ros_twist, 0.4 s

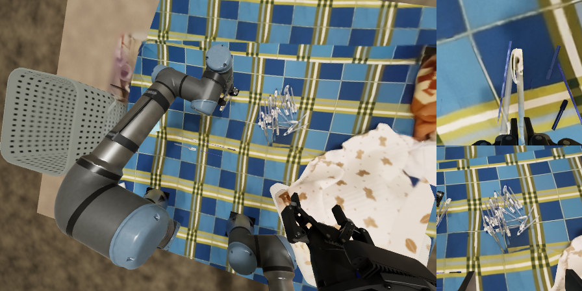R 370 -318 438, 51 -2 -86, -3 -100 0, 88. L 672 -13 57, 0 0 -100, 19 98 0, 10. Camera 465 -113 781, -7 11 -99, 23 -97 -12

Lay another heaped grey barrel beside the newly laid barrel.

right_twist: {linear: {x: 0.000, y: 0.000, z: 0.000}, angular: {x: 0.00, y: 0.00, z: 0.00}}
right_gripper: {position: 0.088}
left_twist: {linear: {x: -0.003, y: -0.001, z: 0.000}, angular: {x: 0.00, y: 0.00, z: -0.01}}
left_gripper: {position: 0.010}
